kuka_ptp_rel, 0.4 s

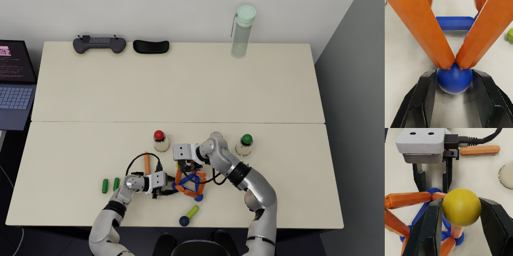R joints -84 -27 54 22 25 41 67, 325 35 125, -5 64 -77, 100 7 -1, 33. L joints -38 51 -49 28 -37 -15 -63, 282 61 20, 3 -88 -48, -100 -3 -1, 34. Camera 39 2 1020, 42 -1 -91, -4 -100 -1

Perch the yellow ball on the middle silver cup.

R: PTP_REL {A1 8.71, A2 0.44, A3 -8.03, A4 8.34, A5 7.06, A6 -9.01, A7 2.16}
R: GRIP(0.2)
L: GRIP(0.0)
